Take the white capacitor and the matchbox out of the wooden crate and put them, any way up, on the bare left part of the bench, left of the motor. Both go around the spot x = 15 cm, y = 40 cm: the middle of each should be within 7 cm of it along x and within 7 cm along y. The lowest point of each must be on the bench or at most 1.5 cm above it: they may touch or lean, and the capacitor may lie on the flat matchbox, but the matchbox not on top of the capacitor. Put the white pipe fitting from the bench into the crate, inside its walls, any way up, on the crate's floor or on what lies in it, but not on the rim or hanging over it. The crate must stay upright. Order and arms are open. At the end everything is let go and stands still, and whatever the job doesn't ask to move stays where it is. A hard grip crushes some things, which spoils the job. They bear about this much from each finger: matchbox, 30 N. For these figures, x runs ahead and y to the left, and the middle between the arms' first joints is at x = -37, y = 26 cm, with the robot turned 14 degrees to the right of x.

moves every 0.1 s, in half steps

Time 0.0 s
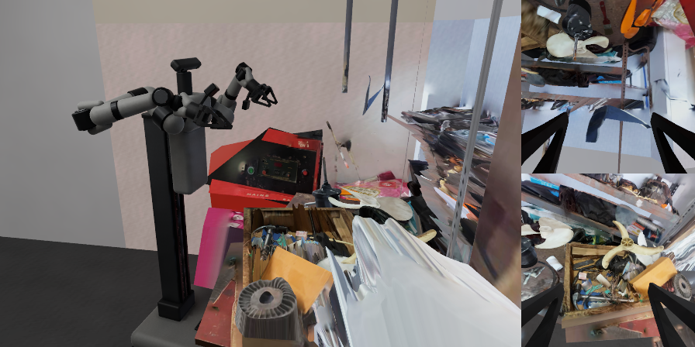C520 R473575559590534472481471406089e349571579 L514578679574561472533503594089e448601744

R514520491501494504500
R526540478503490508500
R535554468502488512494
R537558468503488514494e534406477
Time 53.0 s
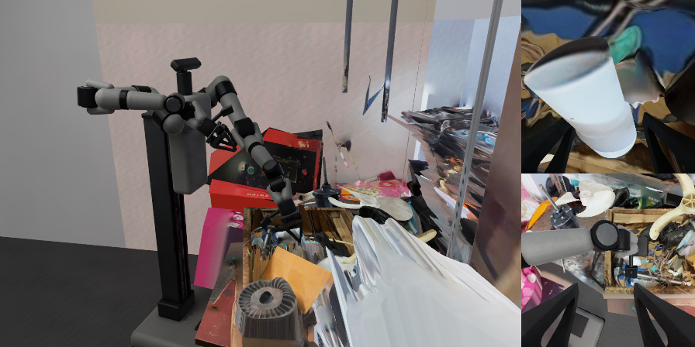C520 R478596568579561503504500400058e358553574 L534671543539589477507522597072e483595633

L494498496
L497500499
hold
hold
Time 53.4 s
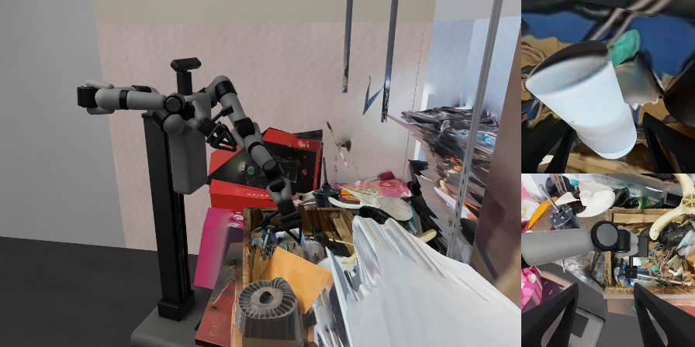C520 R478596568579561503504500400058e358553574 L534671543539589477508521597072e483595634

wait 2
L499488503
L499476504
L508464512
L519456517
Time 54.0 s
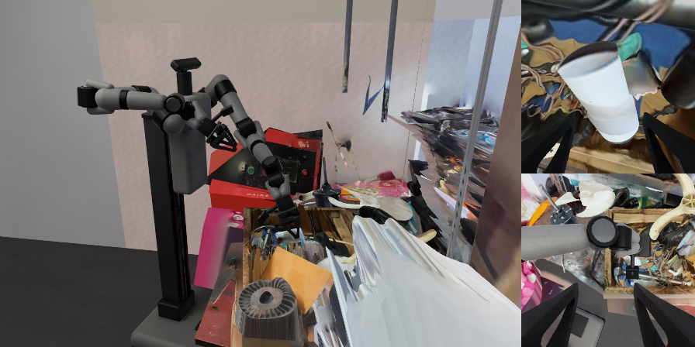C520 R478596568579561503504500400058e358553574 L532666543537590476509523597072e486596638

L510456516
L507454513
L501440508
L498430507
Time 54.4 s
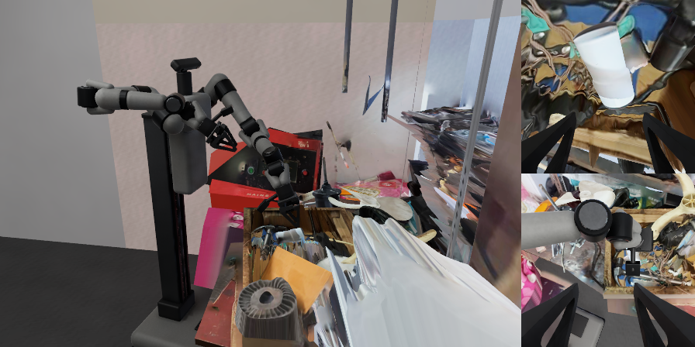C520 R478596568579561503504500400058e358553574 L531655545537590476508522597072e489596643

L496424506
L493424505
L499456504
L505484502
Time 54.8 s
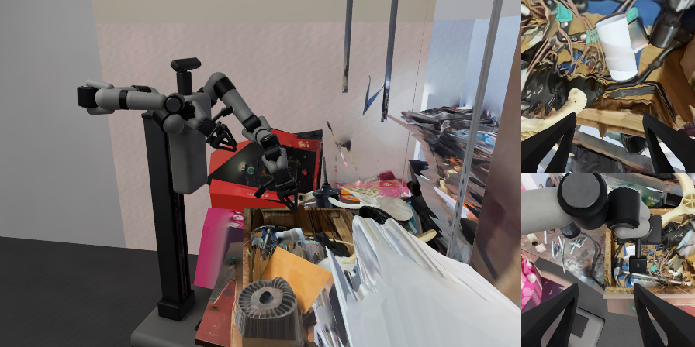C520 R478596568579561503504500400058e358553574 L530643544538589476510522597072e492595646

L506502506
L506502506
L504502505
hold
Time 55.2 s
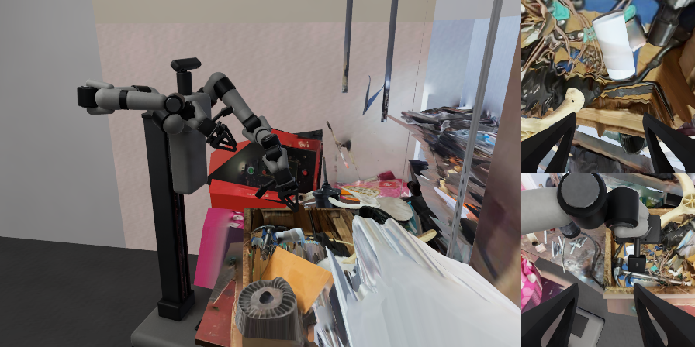C520 R478596568579561503504500400058e358553574 L530644545538589476509522597072e492595646

hold
hold
hold
hold
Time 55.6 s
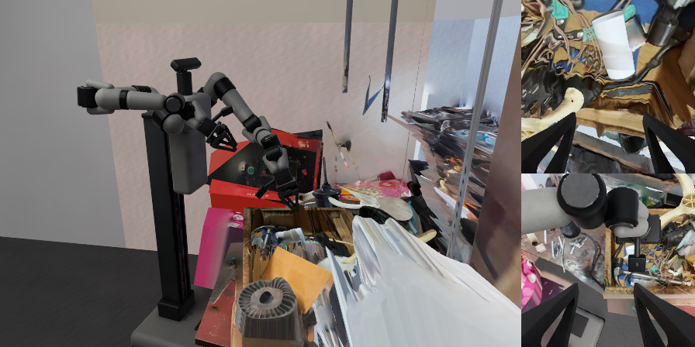C520 R478596568579561503504500400058e358553574 L530644545538589477508522597072e492595646

hold
hold
hold
hold
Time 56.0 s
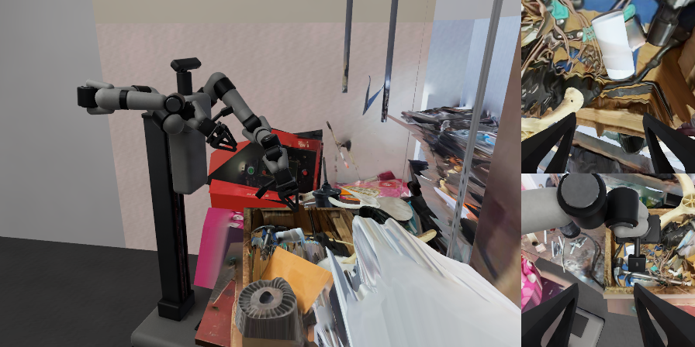C520 R478596568579561503504500400058e358553574 L530644545538589477508522597072e492595646

hold
hold
hold
hold
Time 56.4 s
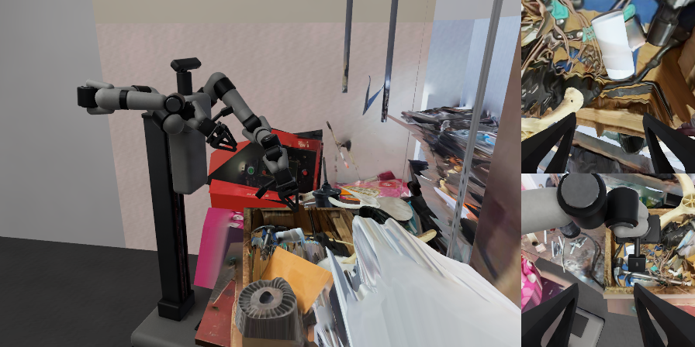C520 R478596568579561503504500400058e358553574 L530644545538589477508522597072e492595646

done
